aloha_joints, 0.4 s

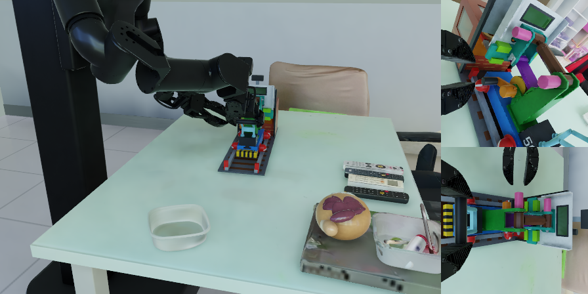R joints -44 -27 73 -90 -23 24 36, 374 116 138, -4 77 -64, 100 5 0, 64. L joints 28 35 -35 -122 19 38 68, 256 277 92, 73 46 -50, 5 -77 -64, 29. Camera 648 -1114 556, -26 89 -37, 96 28 0
[0.491, 0.619, -0.603, -2.127, 0.324, 0.663, 1.189, 0.27, -0.764, -0.476, 1.272, -1.579, -0.406, 0.414, 0.633, 0.61]

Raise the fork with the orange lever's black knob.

[0.491, 0.619, -0.603, -2.127, 0.324, 0.663, 1.189, 0.27, -0.770, -0.441, 1.277, -1.565, -0.404, 0.434, 0.623, 0.22]
